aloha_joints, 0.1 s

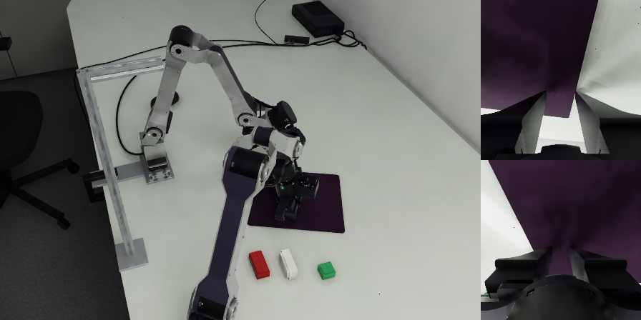R joints 47 126 81 -42 13 88, 300 -16 16, 21 -10 -97, 64 77 6, 23. L joints -21 109 43 12 8 -1, 366 125 14, 50 -34 -80, 41 90 -12, 34. Camera -88 -726 955, 24 69 -68, 95 -32 0
[-0.374, 1.901, 0.754, 0.215, 0.136, -0.025, 0.39, 0.827, 2.190, 1.419, -0.731, 0.221, 1.528, 0.26]

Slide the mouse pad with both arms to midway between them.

[-0.437, 1.904, 0.745, 0.201, 0.132, -0.056, 0.38, 0.811, 2.158, 1.329, -0.715, 0.220, 1.519, 0.27]
